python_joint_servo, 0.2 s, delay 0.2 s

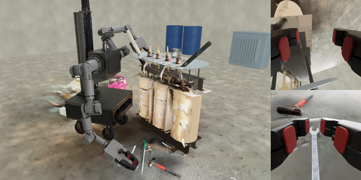R joints -80 76 -16 -16 107 -57 -2, 478 -450 31, 89 -1 -46, -1 -100 -1, 43. L joints 63 -106 -42 -115 -16 -74 88, 298 464 706, 55 0 -84, 51 79 33, 106. Camera 945 -1737 1199, -32 88 -34, 94 34 0
right.servo_j([-1.392, 1.325, -0.278, -0.284, 1.866, -0.989, -0.033])
right.gripper.move(0.043)
left.servo_j([1.099, -1.850, -0.726, -2.001, -0.280, -1.295, 1.538])
left.gripper.move(0.106)

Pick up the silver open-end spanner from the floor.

right.gripper.move(0.046)
